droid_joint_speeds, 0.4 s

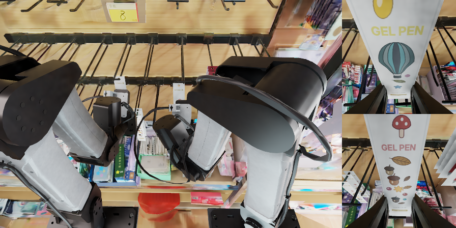R joints 49 107 19 53 42 24, 300 -16 527, 90 2 -43, 3 -100 2, 32. L joints -9 95 9 54 -7 -4, 324 161 526, 85 -1 -53, -1 -100 -1, 32. Camera -82 -1 1051, 61 2 -79, 2 -100 -1

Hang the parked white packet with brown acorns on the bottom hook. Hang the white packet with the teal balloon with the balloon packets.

[0.37, 0.43, 0.21, -0.08, 0.28, 0.38, 1.00, 0.01, -0.53, -0.11, -0.56, 0.02, -0.01, 1.00]
